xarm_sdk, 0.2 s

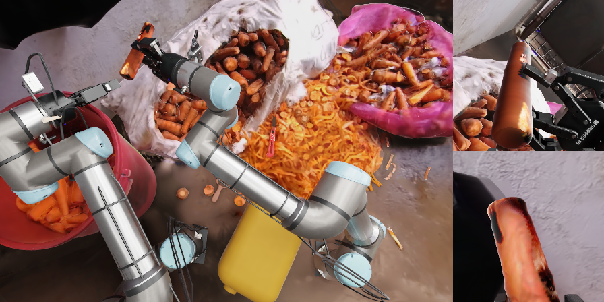R 557 439 592, 45 86 -23, -22 -14 -96, 46. L 434 481 621, 71 -60 -37, -21 -68 70, 62. Camera 128 146 1226, 25 3 -97, 10 -99 -1
right.set_servo_cartesian([556.9, 439.4, 592.0, -103.3, 7.5, -29.5])
right.set_gripper_position(444)
left.set_servo_cartesian([434.2, 481.2, 620.7, 118.1, -37.6, 32.1])
left.set_gripper_position(605)

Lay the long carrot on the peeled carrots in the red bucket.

right.set_servo_cartesian([546.0, 437.1, 619.4, -100.4, 13.7, -30.1])
right.set_gripper_position(87)
left.set_gripper_position(607)
